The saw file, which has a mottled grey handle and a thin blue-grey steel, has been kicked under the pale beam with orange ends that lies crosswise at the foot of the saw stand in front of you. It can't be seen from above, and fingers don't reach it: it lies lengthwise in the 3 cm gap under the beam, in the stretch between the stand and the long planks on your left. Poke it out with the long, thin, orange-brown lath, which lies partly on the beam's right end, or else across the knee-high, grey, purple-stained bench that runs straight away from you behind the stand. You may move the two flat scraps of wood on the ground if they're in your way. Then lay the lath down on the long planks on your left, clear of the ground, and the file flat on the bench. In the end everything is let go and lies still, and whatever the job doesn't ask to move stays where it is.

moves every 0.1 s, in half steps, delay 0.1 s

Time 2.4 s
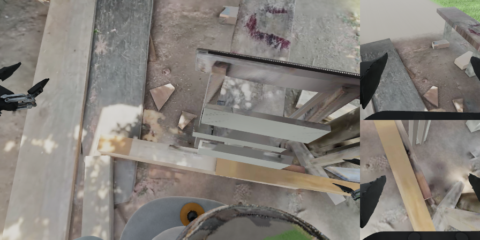C569 R640714281447575540550489586092e643622174 L409631334545528584588501453093e384642185

R511578494487484488500
R508580490487484488500
R509578492487484488500
R510580490487484488500
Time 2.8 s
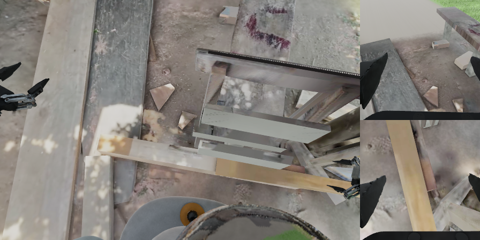C569 R641729281449581529538491592092e648619188 L409631334545528584588501453093e384642185

R512580489487484488500
R512576487487484488500
R512566487488486490500
R508550488490490494500
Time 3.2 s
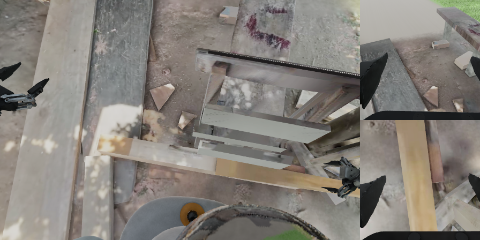C569 R643743280453587517527496596092e651617204 L409631334545528584588501453093e384642185

R508542490492492493500
R506536490495492495500
R505530493495492495500
R506526490495496495500
